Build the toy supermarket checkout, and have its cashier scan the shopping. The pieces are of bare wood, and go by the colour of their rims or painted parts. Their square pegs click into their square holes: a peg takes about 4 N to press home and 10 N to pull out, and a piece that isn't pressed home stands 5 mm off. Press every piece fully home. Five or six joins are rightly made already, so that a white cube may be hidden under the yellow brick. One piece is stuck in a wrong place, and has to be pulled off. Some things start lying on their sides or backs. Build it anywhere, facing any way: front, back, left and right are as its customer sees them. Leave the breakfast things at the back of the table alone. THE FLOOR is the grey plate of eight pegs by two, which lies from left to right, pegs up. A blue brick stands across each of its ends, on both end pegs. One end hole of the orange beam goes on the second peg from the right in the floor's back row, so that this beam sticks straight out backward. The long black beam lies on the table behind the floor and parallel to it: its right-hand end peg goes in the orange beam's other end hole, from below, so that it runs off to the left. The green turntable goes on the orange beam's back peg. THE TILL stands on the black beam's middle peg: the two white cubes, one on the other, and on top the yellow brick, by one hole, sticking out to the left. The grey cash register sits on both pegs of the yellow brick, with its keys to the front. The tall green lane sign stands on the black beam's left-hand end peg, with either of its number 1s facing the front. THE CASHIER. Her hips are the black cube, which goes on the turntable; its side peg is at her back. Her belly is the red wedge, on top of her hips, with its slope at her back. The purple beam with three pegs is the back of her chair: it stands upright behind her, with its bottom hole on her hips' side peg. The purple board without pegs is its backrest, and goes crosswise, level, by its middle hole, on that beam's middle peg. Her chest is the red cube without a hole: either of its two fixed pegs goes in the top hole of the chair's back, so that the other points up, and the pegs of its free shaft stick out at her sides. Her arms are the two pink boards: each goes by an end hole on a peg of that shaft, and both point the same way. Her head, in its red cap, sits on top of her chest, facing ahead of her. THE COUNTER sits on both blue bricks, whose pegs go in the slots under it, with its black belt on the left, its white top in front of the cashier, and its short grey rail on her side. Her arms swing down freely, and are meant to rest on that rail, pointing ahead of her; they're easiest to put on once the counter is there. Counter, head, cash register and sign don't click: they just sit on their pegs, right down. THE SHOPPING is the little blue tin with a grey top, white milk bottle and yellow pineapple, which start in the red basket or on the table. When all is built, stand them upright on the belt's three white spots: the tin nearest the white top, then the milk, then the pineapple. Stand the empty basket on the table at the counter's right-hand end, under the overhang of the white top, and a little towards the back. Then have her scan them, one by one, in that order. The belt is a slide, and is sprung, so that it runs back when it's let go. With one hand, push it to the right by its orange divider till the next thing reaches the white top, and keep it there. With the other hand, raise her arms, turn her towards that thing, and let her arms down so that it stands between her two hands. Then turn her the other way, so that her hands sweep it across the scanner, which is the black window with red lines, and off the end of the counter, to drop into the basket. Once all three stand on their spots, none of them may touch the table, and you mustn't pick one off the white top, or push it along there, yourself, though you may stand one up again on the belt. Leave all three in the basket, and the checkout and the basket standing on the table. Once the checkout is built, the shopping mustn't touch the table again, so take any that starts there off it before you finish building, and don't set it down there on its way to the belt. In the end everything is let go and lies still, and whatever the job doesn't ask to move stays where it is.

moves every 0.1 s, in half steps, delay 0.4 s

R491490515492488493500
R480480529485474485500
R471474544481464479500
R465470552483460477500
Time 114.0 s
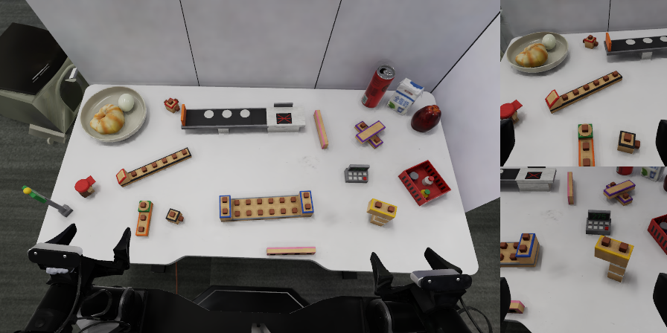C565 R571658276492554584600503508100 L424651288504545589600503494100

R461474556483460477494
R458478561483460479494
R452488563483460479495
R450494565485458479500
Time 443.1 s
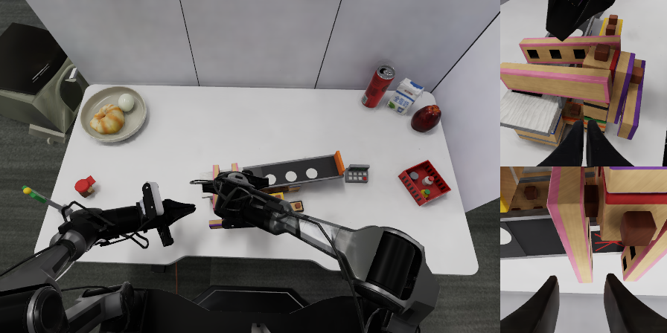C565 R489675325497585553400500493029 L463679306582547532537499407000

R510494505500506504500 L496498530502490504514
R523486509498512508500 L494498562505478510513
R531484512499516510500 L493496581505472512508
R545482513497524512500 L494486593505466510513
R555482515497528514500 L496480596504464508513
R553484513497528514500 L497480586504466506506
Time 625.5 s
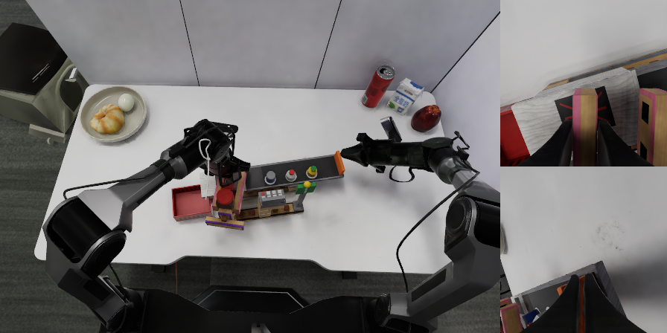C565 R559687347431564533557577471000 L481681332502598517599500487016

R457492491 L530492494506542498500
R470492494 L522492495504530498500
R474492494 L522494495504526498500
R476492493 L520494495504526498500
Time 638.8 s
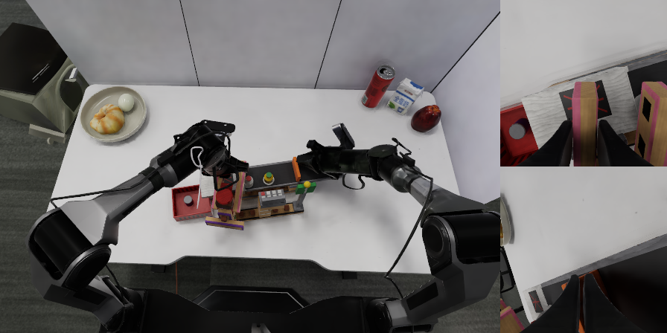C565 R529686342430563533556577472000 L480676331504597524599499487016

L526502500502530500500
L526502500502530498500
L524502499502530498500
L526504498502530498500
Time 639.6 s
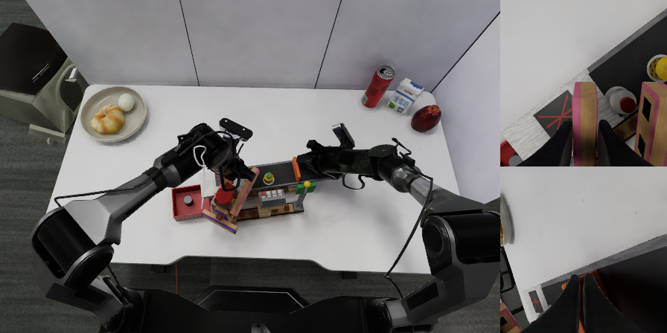C565 R529686342430563533556577472000 L487675330514596523588499452016

L508504502
L506504502
L506504502
L504502502
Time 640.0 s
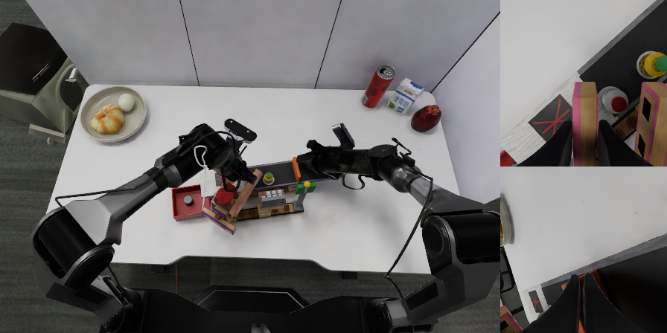C565 R529686342430563533556577472000 L489675330516596523584499446016

L504502502
hold
hold
hold
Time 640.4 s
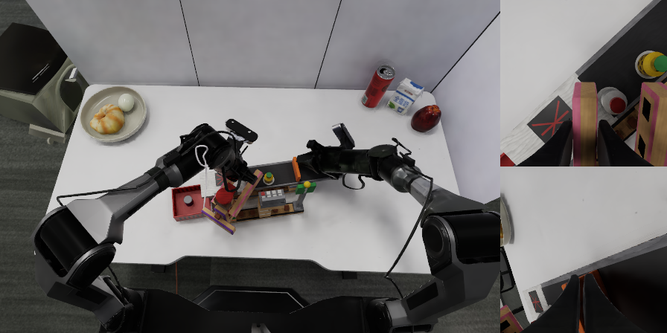C565 R529686342430563533556577472000 L489675330516596523584499445016

hold
L504500502502502500500
L506502504
L504510506498502502500
L502516508494500504500
L500520508494500506500
L500520506492498506500
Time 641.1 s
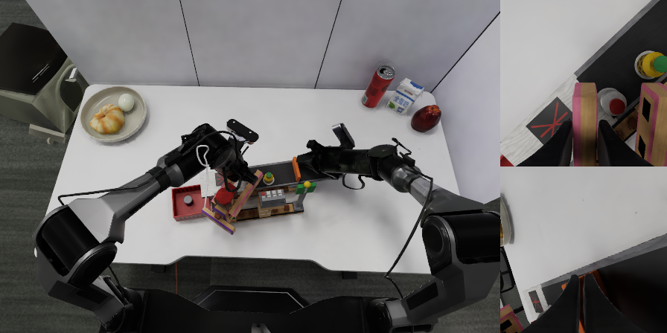C565 R529686342430563533556577472000 L490676330516596522583499444016

L498518504492498504500
L496518504492498504500
L496516504494498504500
L494514502494496504500
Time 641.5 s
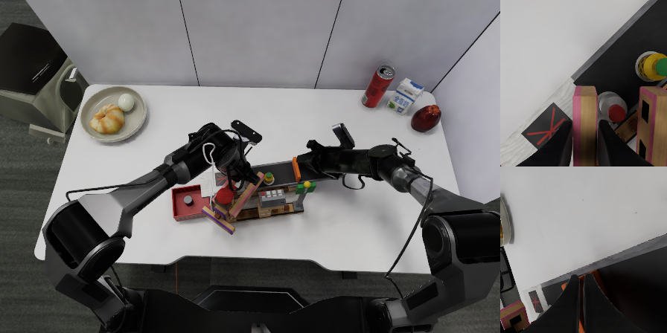C565 R529686342430563533556577472000 L491679331514597520582500443016

L488506505494490502500
L484500505496484502500
L478496507496476500500
L476496505496472500500
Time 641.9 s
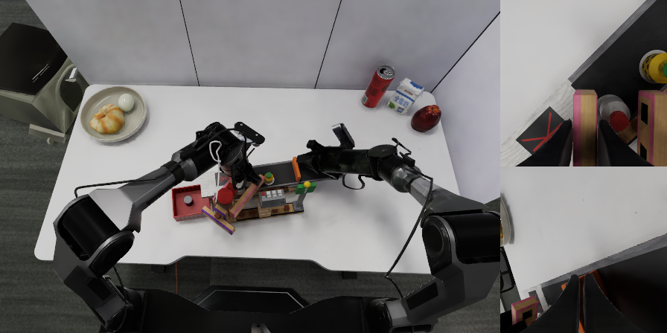C565 R529686342430563533556577472000 L491682331512598517582500442016

L470496506496466502500
L466494506496462502500
L462492506498458502500
L460490504498458500500
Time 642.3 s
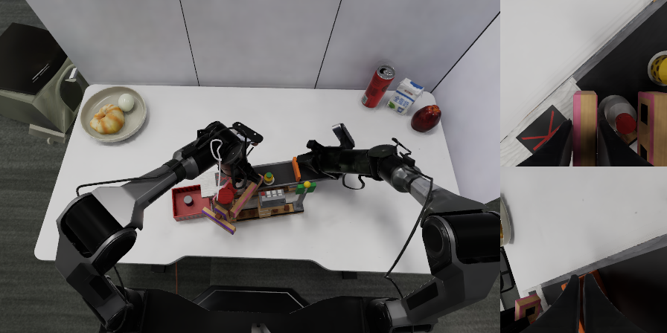C565 R529686342430563533556577472000 L490683331510598515585500447016

L460488500498458500500
L460486498498458500500
L460486498498458500500
L460486496498458500500
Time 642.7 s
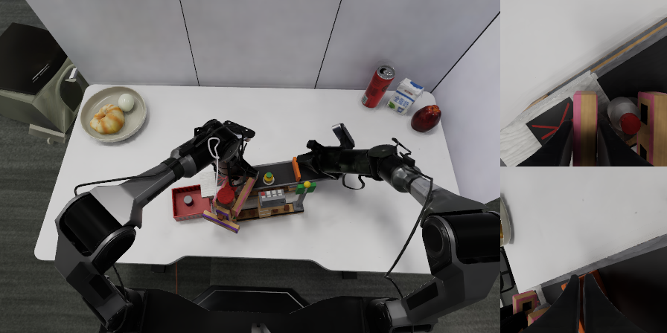C565 R529686342430563533556577472000 L487684332506599515593500463016

L460486494498458500500
L461486492498458500500
L463486490498460500500
L465488490498464500500
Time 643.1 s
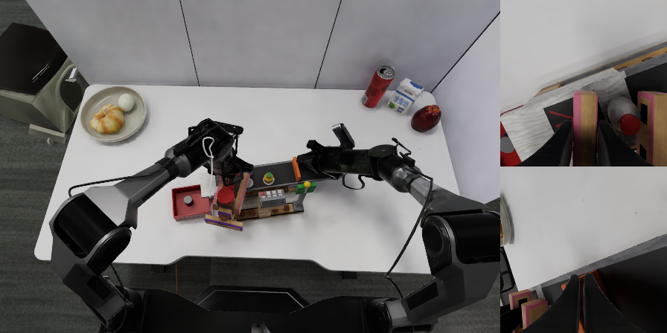C565 R529686342430563533556577472000 L482684333503599515598500483016

L467488492496468500500
L467488490496468500500
L469488490498468500500
L471488488498470500500
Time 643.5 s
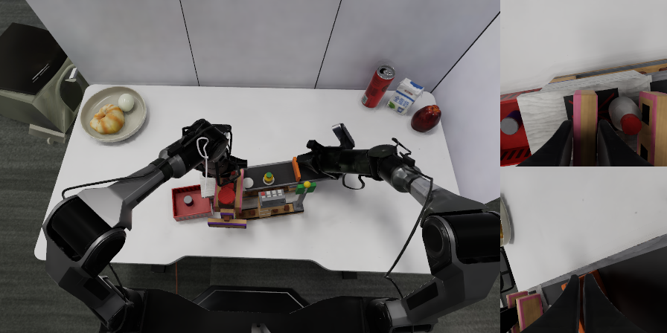C565 R529686342430563533556577472000 L478683332500599514600499502016

L477488491498478500500
L482488495500486500500
L486486497500490500500
L488486497500492500500
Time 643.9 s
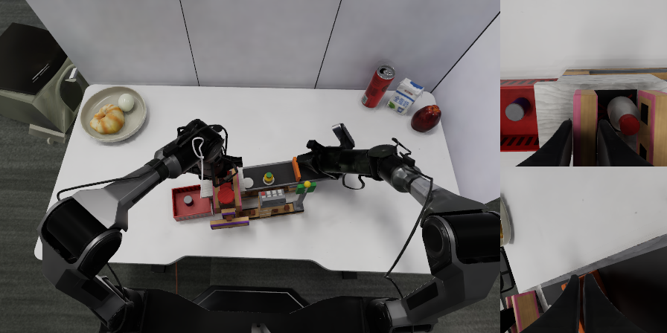C565 R529686342430563533556577472000 L475684331498599512599500516016

L488486497500492500500
L488488497500492500500
L490490499
L494492498
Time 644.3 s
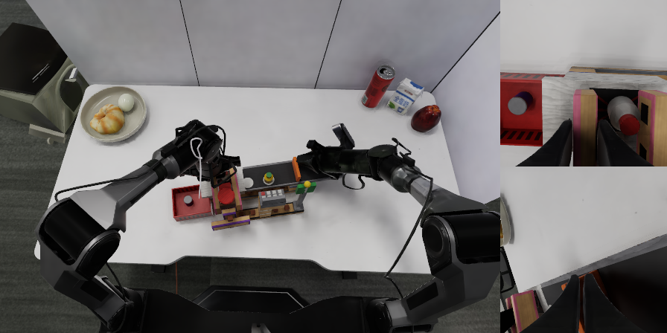C565 R529686342430563533556577472000 L474684331497599511598500521016

L496498498
hold
hold
hold
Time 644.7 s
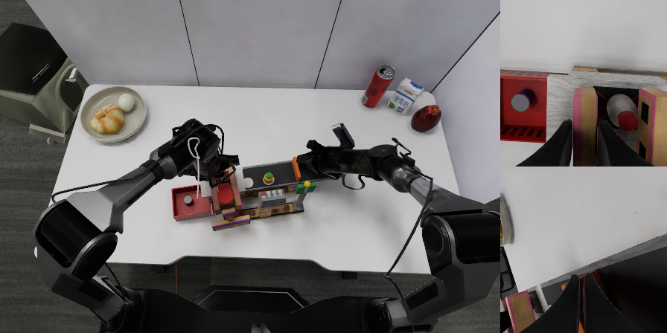C565 R529686342430563533556577472000 L473682330498599512597499524016

L492504494498490502500
L485504489496476502500
L479504485494468500500
L479504481494464500500
L479504481496464498500
L481502479496464498500
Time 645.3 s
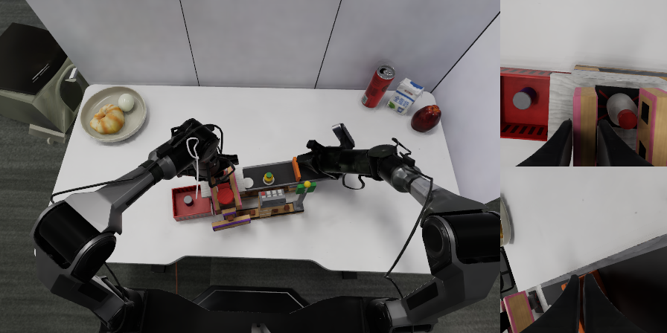C565 R529686342430563533556577472000 L473682330497599512597499525016

L481502477496464498500
L483502477496464498500
L484502475496462496500
L484502475496462496500
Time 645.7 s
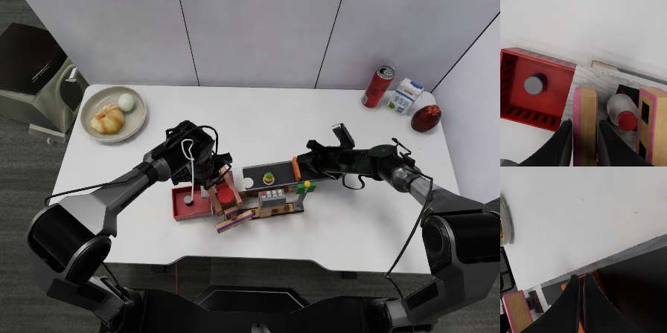C565 R529686342430563533556577472000 L470682328495599509590500543016

L486502475496462496500
L488502475496464496500
L491502477496468496500
L493502478498472498500
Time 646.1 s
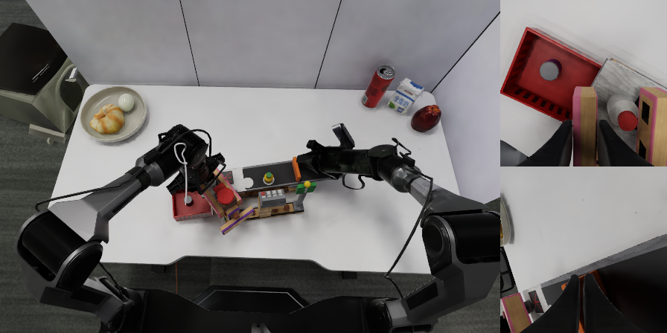C565 R529686342430563533556577472000 L466682324495600506577500563016

L495502478498474498500
L497502478498472496500
L499502476498472496500
L499502476498472496500
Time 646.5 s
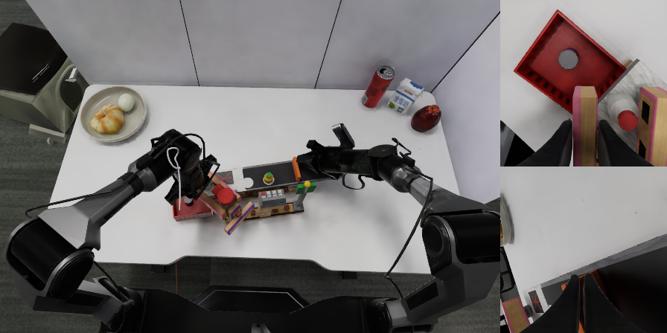C565 R529686342430563533556577472000 L464682321495600504563500577016

L499502476498472496500
L499502476498472496500
L501502484500482498500
L503502486500484498500
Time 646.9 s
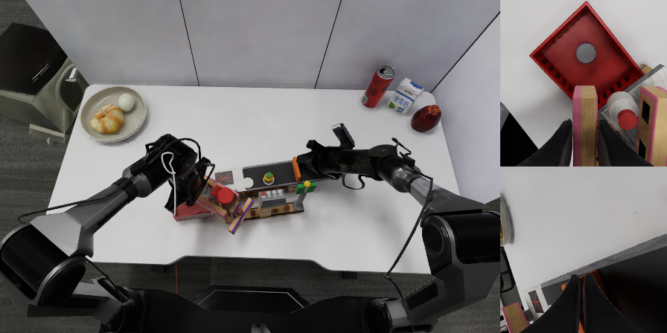C565 R529686342430563533556577472000 L462682317496600502549500587016

L503504486500484498500
L503504486500484498500
L503504484500482498500
L503504482500480498500
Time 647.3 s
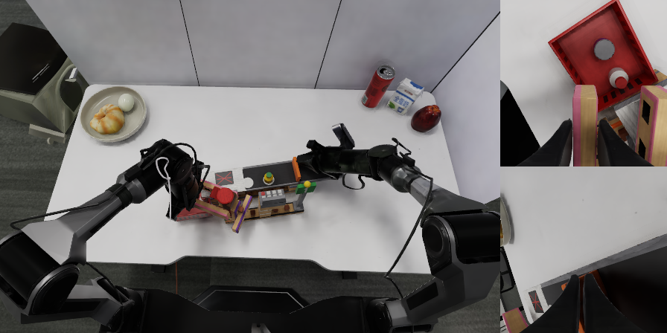C565 R529686342430563533556577472000 L461682314498600501536500593016

L503504484500482498500
L503502490500490498500
L504502496
L504502498
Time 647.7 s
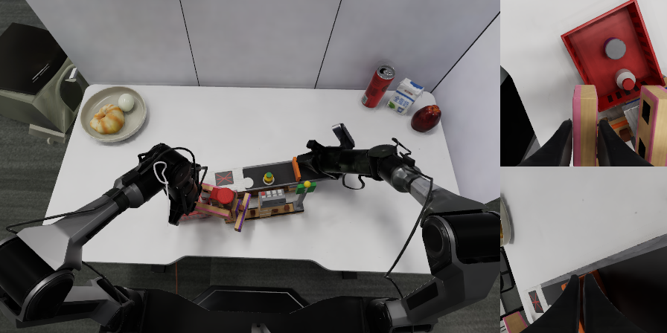C565 R529686342430563533556577472000 L461682311498600500525500597016

L502502498
L502504498
L502502500
hold
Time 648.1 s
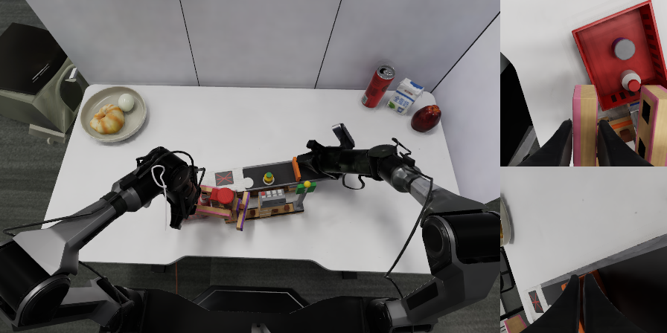C565 R529686342430563533556577472000 L461682310499600500518500598016

hold
hold
R494502498498500500500 L501502510498516502500
R490504497 L497502520496530504500
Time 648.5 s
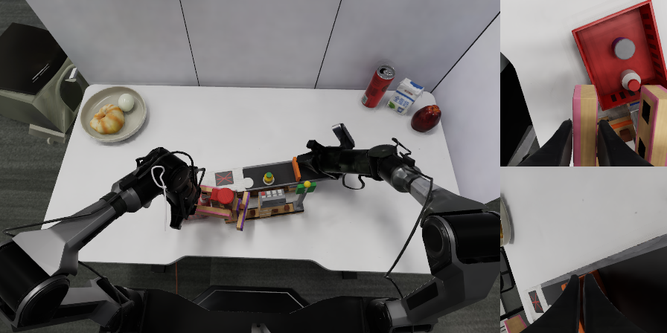C565 R529686342430563533556577472000 L461682310500600500518500598016

R482502497 L498500530498540506500
R476502497 L498500534500544506500
R470500496 L500502534500544506500
R468498496 L502502534500544506500
R466496496 L504504534500544506500
R464496496 L504504534500542506500
